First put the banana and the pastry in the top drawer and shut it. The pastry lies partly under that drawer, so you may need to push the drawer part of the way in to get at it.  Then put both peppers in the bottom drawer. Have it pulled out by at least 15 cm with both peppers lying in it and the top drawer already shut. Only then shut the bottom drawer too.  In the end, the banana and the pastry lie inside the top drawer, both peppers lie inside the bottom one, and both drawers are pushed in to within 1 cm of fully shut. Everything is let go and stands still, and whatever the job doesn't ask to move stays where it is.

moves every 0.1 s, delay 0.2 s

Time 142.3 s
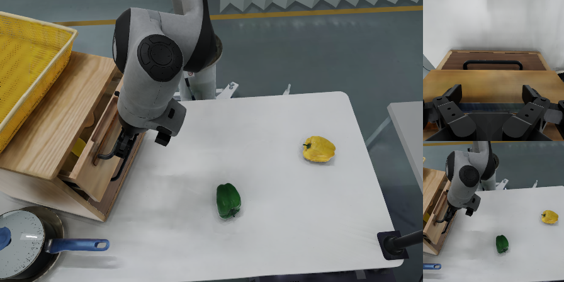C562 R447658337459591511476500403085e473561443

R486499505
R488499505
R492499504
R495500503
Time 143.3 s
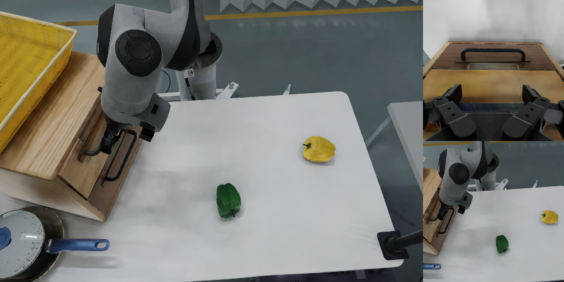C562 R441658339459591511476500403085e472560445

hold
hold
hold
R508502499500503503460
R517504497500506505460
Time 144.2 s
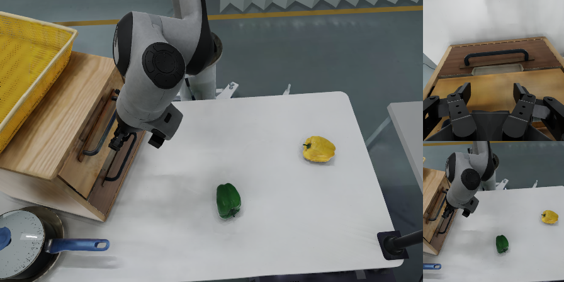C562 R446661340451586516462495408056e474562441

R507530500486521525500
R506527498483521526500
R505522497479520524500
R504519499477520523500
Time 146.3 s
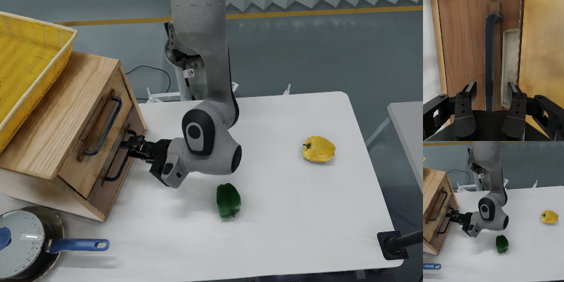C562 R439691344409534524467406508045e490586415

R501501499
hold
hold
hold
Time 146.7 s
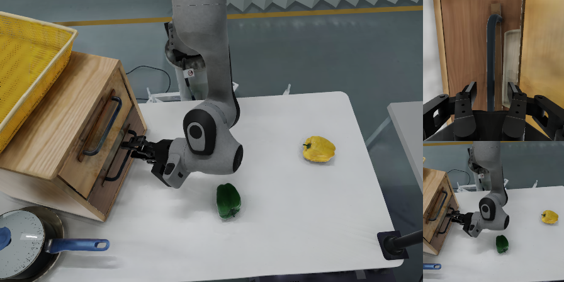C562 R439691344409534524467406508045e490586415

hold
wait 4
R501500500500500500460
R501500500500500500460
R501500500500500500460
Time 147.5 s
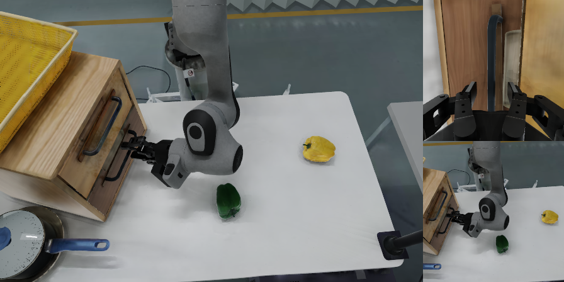C562 R439691344409534524467406508040e490586415

R500500500500500500470
R500500500500500500479
R500499500500500500489
R510499498500500500489
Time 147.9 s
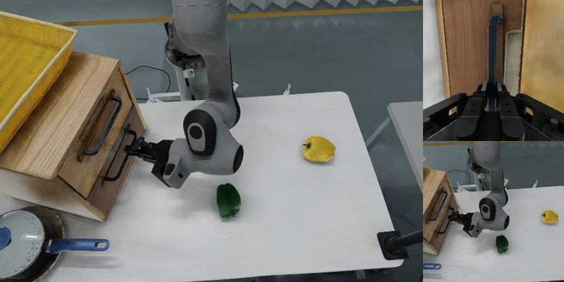C562 R440691344409534524467406508011e491587415

R520499495500500500489
R537499490
R547499487
R549500486
R546500487
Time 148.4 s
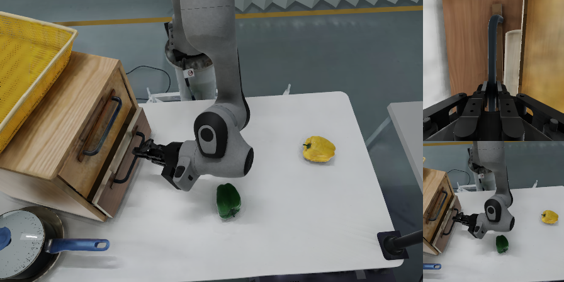C562 R451691341409534524467406508011e495589414

R544500487
R545500487
R546500486
R546500486
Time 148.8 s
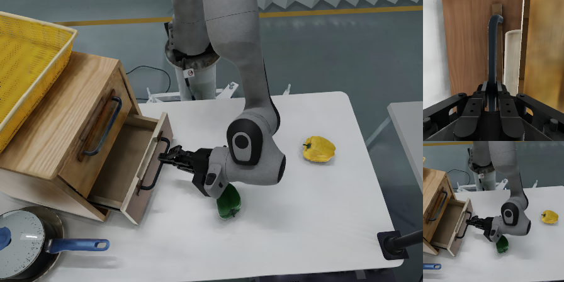C562 R470691336409534524467406508011e502597412

R536500489
R527500491
R511500495
R503500497
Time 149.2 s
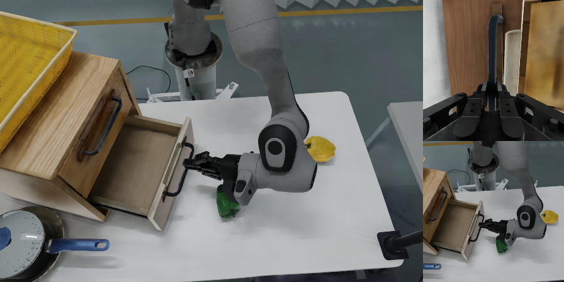C562 R485691333409534524467406508011e508604411

R500500498
hold
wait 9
R500500498499499500539
R501500498499499500539
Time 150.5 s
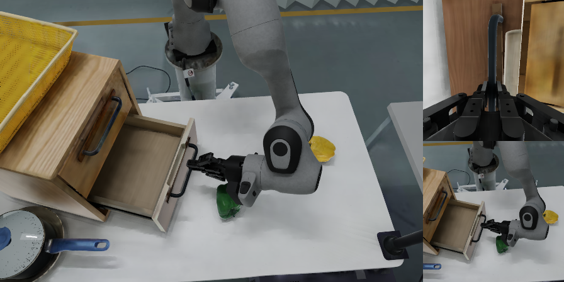C562 R486691333409534525467406508011e509605410

R501500498500499500537
R500500503501501501528
R515498497501500495518
R529495490501499490509
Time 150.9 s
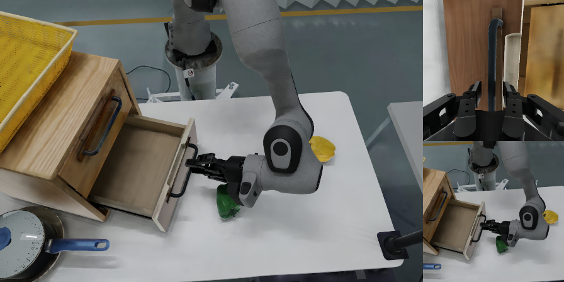C562 R486691332409534523467406508036e509605411

R532496484502497477500
R522502485503495467500
R513507485502493461500
R513506487501491462500
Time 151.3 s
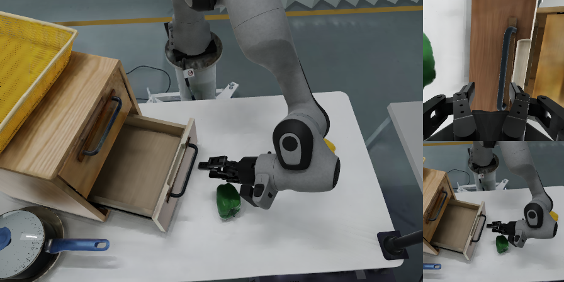C562 R497690327419554522445416503050e507602411

R521507489499488464500
R524504490499487465500
R521499490497485466500
R519496489495484466500
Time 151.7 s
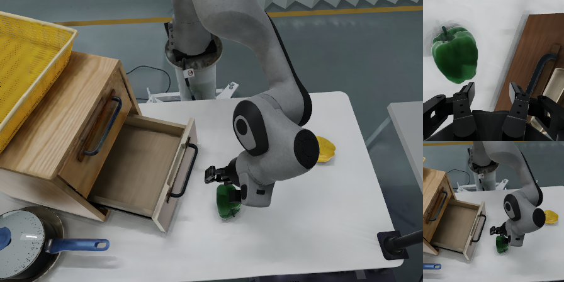C562 R506692320462592512408464488050e489586415

R512506492494488475500
R506514495494492483500
R505513497497495493500
R504504500499499497500
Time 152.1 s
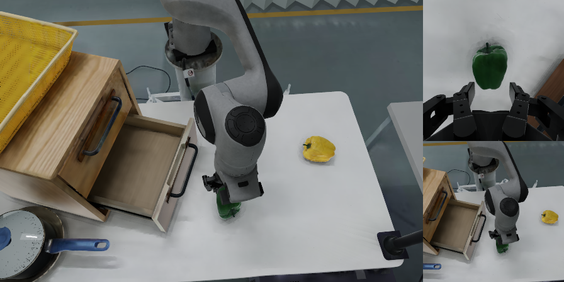C562 R511693316498600502404498472050e478580418

R501497500
hold
R500502502
hold
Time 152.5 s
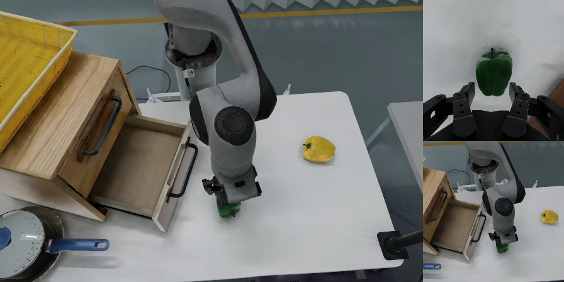C562 R512694315500600500404500471050e476581418

hold
hold
hold
R500516496500503500535
R499532494500506500535
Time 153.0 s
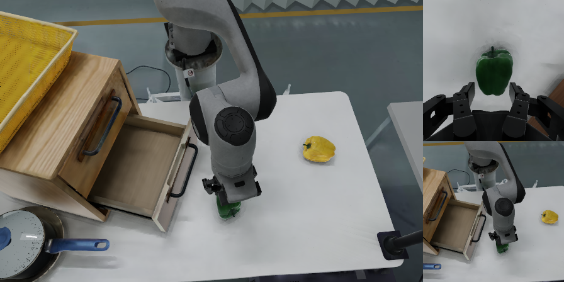C562 R512694316500600501404500471050e476582417

R499541494500504501531
R499535495500502501522
R500521497499502501512
R500517498
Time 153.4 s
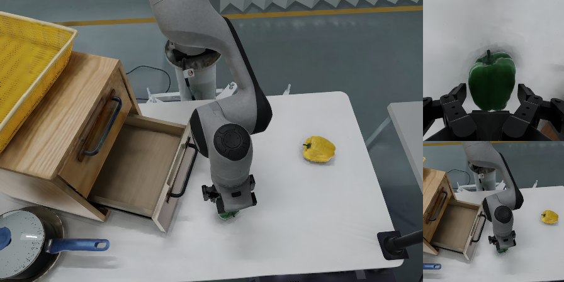C562 R512708314500600501403500477082e477588412

R500515500
R500512500
R499505499
hold
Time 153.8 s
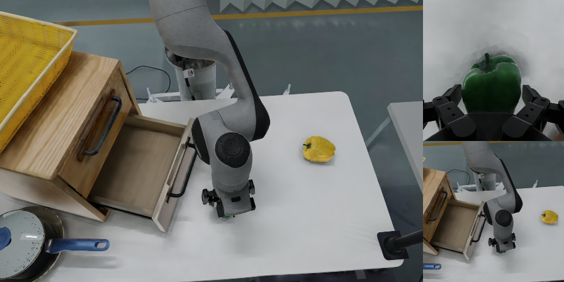C562 R512714314500600501402500478085e478591410

hold
hold
hold
R500499499500500500460
R500499499500500500460
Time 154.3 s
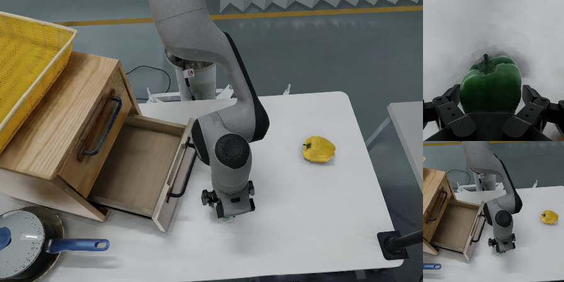C562 R512715314500600501402500478085e478592410

R500499500500500500460
R500500501501500500460
R500500501501500500460
R500500500500500500460
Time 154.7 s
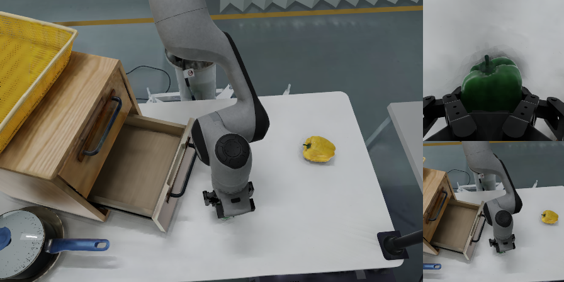C562 R512715314500600500402500478064e478592410

R498485499500499500460
R495471499500499500460
R485449503501498502490
R478440506502496504490
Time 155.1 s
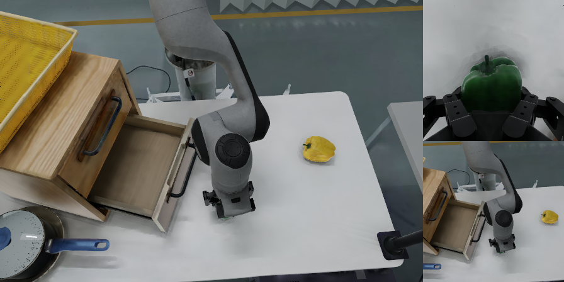C562 R511710313499600500403499477063e477588412

R471440509503495505490
R468445510503495505490
R459453511503493505490
R453458513503492506490
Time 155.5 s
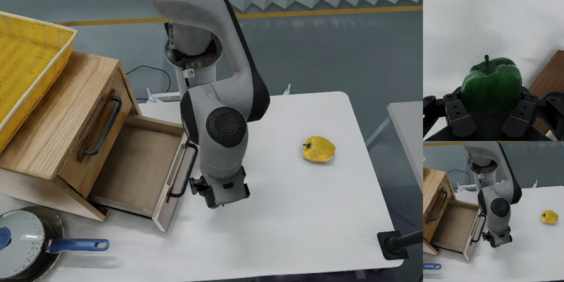C562 R500685315492600503405493471062e475578421

R445468514503490506490
R442476515503488506490
R439493515504487506490
R439504516506485506490
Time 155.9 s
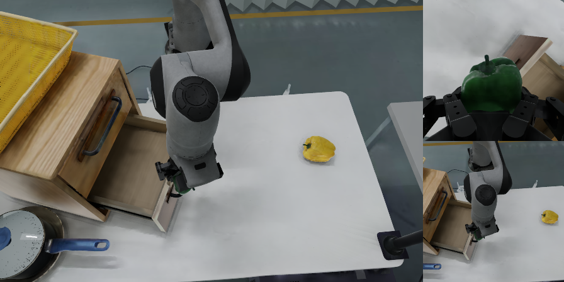C562 R477671320483598505411486456062e471571428

R450526508503493501490
R458540499498503497490
R472546494496507495490
R481541495497508495490
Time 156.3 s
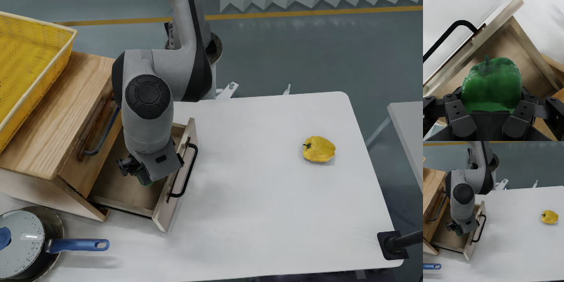C562 R457676323479597507417485447062e467570430

R492526496497506496490
R493519497498504498490
R496515499499503499490
R498513499
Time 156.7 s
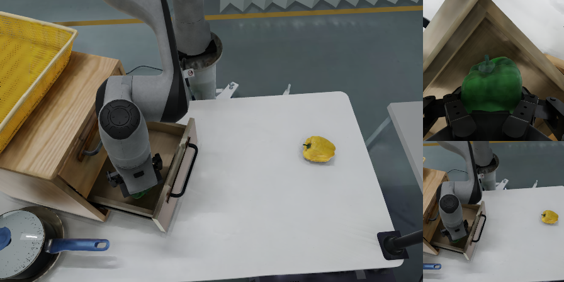C562 R449693321486599504411489456062e461576425

R500506499
hold
R499498500
R499498500
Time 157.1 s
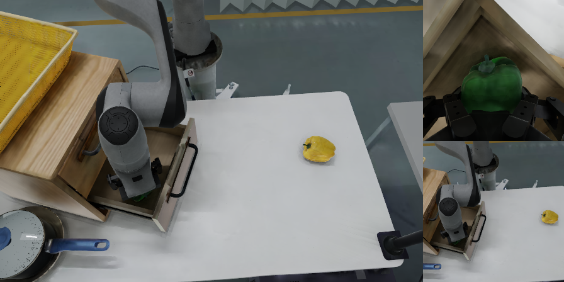C562 R449697321486599505410490457062e460577423

hold
hold
hold
hold
R500500500500500500523
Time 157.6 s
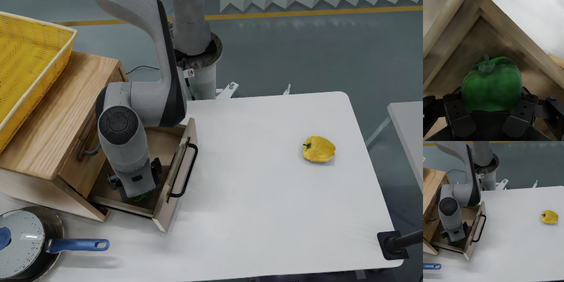C562 R449696321486599504410489457062e460577423

R500499500500500500523
R500499500500500500523
R500499500500500500515
R505485501501497499506
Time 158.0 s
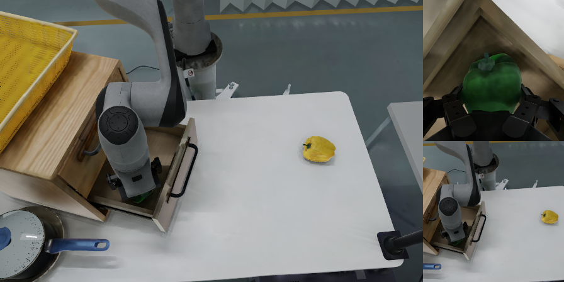C562 R449696321486599504410489457079e460577424

R509469502502494499500
R527455507505483498500
R541454512508473496500
R556472514509475495500
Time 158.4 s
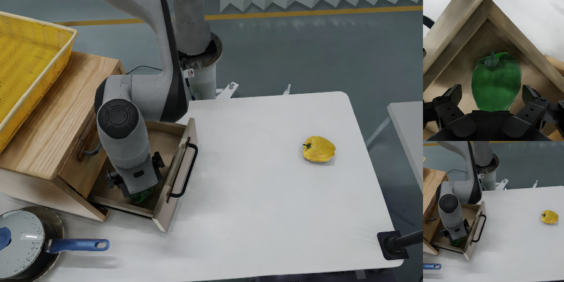C562 R452688321486599506414491449085e462574426

R559485513508480496500
R562500511506487497500
R563505510504492497500
R561509510503494498500
